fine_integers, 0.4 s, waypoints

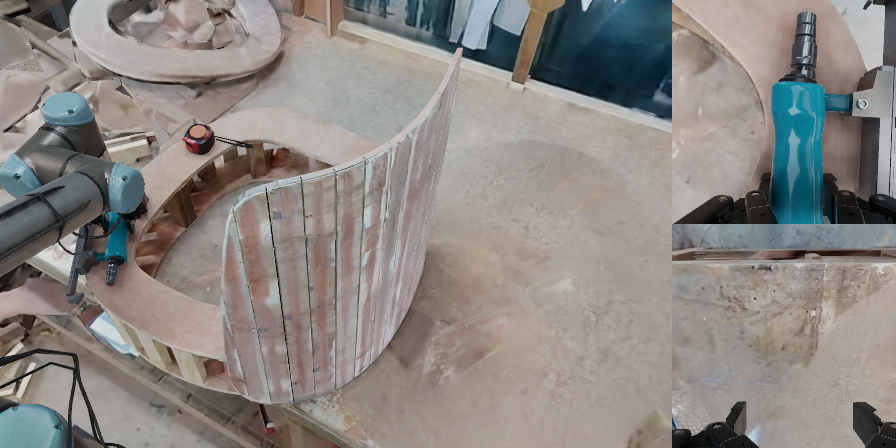R 373 -505 411, 47 2 -88, 1 100 3, 87. L 407 661 171, -1 -1 -100, -64 77 0, 44. Camera -33 -110 1095, 56 32 -77, 50 -87 0
37347,-50502,41101,204,26525,378,8693,40746,66109,17144,10559,-29457,90,4368

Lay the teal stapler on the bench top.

37348,-50502,41103,205,26525,378,8692,40920,66208,20944,10628,-29547,19,283
